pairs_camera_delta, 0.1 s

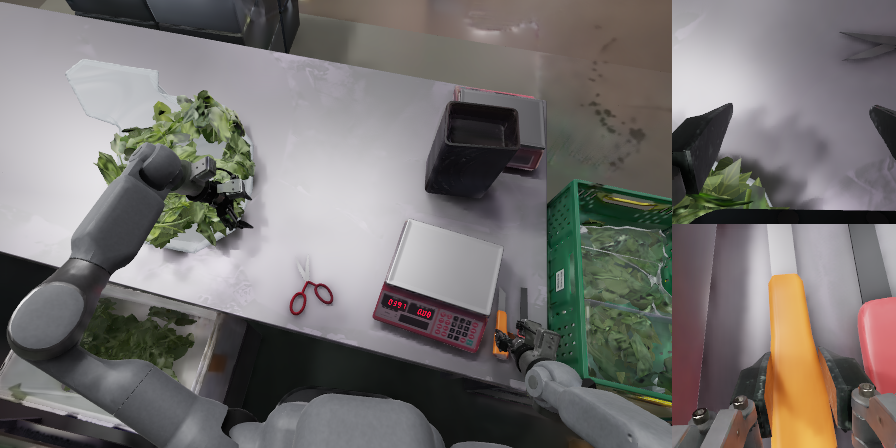R 471 307 1019, 10 -6 99, 97 21 -9, 33. L -236 -30 1008, 50 30 81, 15 89 -43, 88. Camera 1076, 0 -44 -90

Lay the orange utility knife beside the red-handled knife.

R: position x=+1 y=+2 z=+6 rotation rx=+0.2 ry=+0.1 rz=+0.0 grip=-33 | L: position x=+0 y=+0 z=+0 rotation rx=+0.0 ry=+0.0 rz=+0.1 grip=+1
